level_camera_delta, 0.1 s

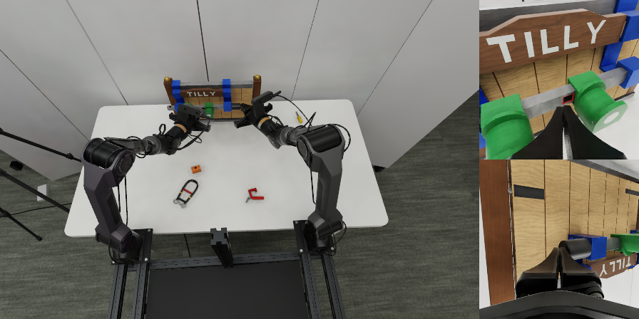R 12 778 651, -54 26 80, -83 0 -56, 0. L -161 786 628, 37 34 87, 92 -1 -39, 0. Camera 936, 0 88 47, 100 0 0

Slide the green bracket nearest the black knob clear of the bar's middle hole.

R507502502500502500500 L512500500500502501500
